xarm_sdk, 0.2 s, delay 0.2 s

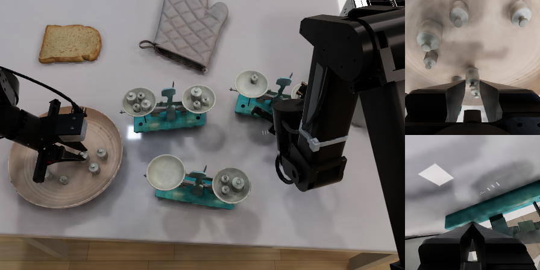R 404 -203 32, 77 -18 -61, 44 85 30, 0. L 328 234 40, -3 -57 -82, 100 -3 -2, 19. Camera 3 4 711, 47 -3 -88, -4 -100 1
right.set_servo_cartesian([403.7, -203.3, 31.6, 154.1, 47.1, 132.9])
right.set_gripper_position(0)
left.set_servo_cartesian([327.7, 234.0, 39.8, -178.9, 35.1, 88.9])
left.set_gripper_position(197)

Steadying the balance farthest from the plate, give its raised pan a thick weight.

right.set_servo_cartesian([393.3, -204.3, 20.3, 157.7, 45.3, 136.0])
left.set_servo_cartesian([338.4, 200.9, 103.4, -179.1, 35.1, 88.9])
left.set_gripper_position(122)
